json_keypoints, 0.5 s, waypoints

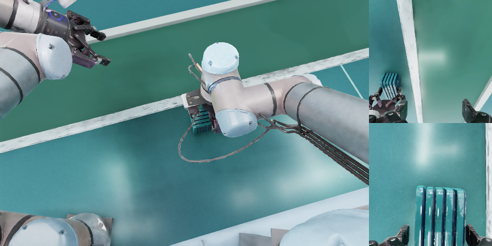R 399 -37 39, -1 0 -100, 94 34 -1, 82. L 484 262 252, 23 -60 -77, 94 35 1, 81. Camera 77 -2 765, 38 6 -92, 9 -100 -3
{"right": {"points": [399.6, -36.3, 159.4, 351.1, -54.2, 39.8, 446.6, -19.5, 39.1]}, "left": {"points": [457.3, 334.2, 344.1, 531.6, 279.5, 252.4, 437.2, 244.7, 251.8]}}

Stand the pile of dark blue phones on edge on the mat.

{"right": {"points": [399.5, -36.2, 268.3, 351.1, -54.1, 148.5, 447.3, -19.1, 148.1]}, "left": {"points": [457.3, 334.2, 344.3, 531.4, 279.4, 252.6, 437.5, 244.8, 252.0]}}
